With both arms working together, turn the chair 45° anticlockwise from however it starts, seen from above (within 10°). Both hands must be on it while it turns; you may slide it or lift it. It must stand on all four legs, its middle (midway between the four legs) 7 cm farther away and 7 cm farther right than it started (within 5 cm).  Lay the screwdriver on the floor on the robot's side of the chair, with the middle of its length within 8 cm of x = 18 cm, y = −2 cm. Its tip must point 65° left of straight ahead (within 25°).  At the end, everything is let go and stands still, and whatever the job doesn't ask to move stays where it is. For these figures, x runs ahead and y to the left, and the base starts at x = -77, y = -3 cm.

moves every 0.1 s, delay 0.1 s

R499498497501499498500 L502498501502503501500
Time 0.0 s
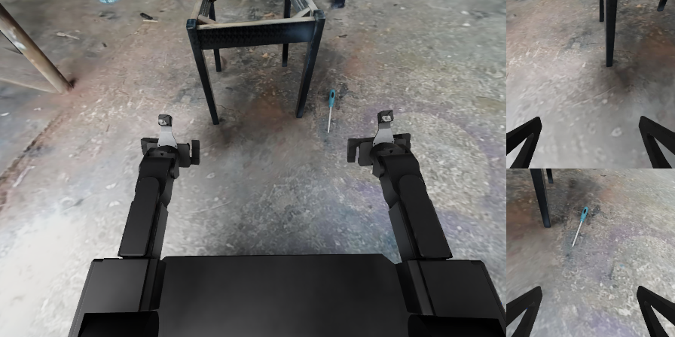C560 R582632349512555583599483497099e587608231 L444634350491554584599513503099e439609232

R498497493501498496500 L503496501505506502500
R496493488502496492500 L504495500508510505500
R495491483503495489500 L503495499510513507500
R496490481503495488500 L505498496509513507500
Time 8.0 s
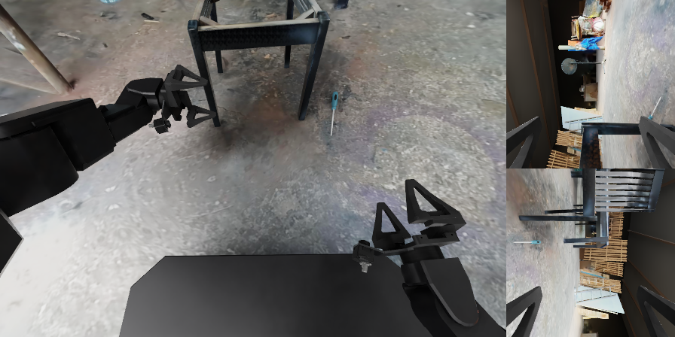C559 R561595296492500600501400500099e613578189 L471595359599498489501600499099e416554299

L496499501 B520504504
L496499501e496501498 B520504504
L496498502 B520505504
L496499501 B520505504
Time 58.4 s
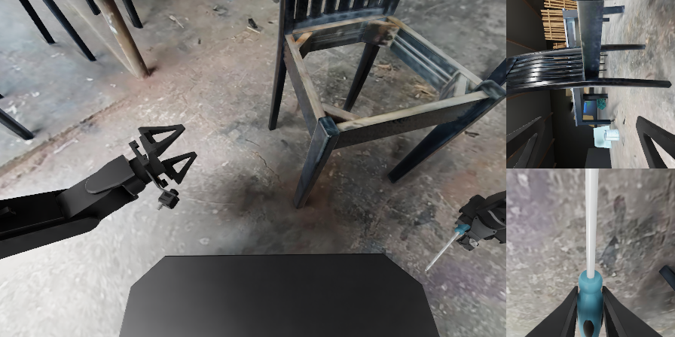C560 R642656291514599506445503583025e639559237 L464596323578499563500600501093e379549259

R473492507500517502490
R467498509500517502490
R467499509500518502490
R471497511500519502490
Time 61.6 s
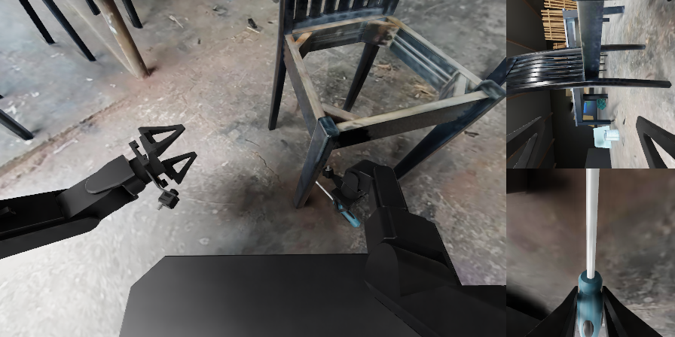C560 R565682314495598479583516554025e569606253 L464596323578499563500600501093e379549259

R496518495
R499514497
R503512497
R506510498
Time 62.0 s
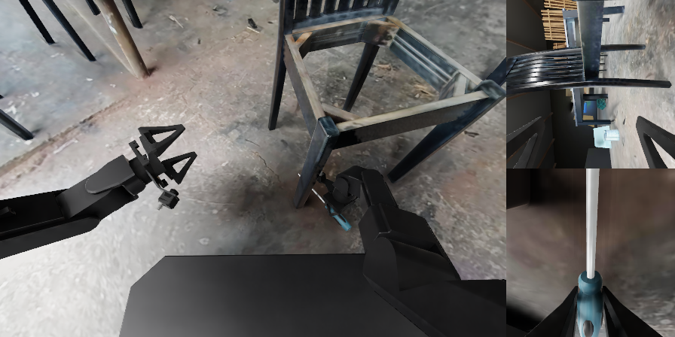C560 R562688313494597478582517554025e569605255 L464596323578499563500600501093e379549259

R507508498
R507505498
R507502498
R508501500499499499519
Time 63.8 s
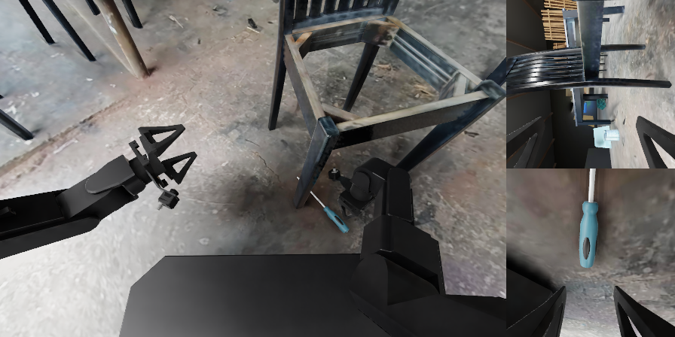C560 R569668306496597476582517555049e561608246 L464596323578499563500600501093e379549259

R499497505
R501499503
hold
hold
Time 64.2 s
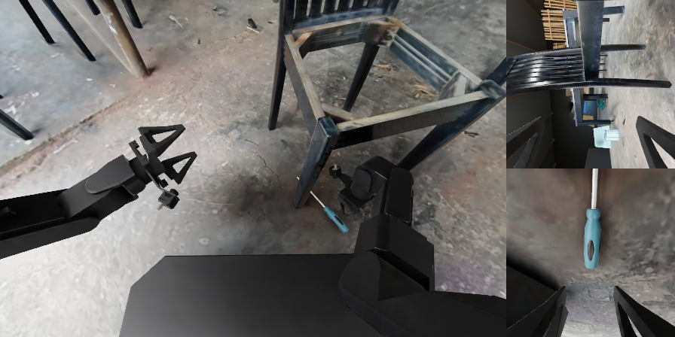C560 R568668308496597476582517555049e557609246 L464596323578499563500600501093e379549259

hold
hold
hold
hold
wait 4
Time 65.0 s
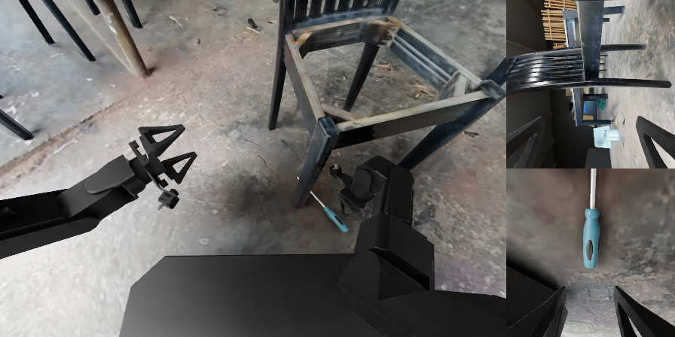C560 R569668308496597476582517555049e557608246 L464596323578499563500600501093e379549259

hold
hold
hold
hold
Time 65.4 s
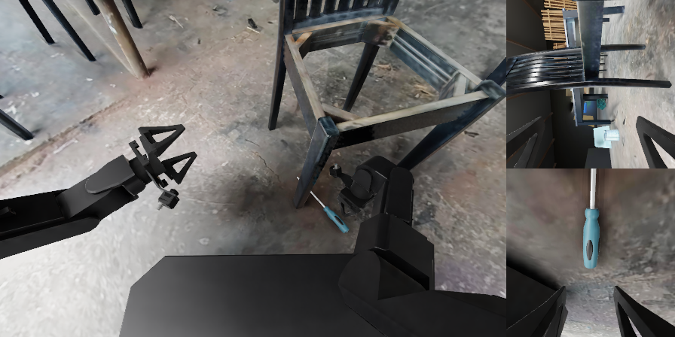C560 R569668308496597476582517555049e557608246 L464596323578499563500600501093e379549259

done
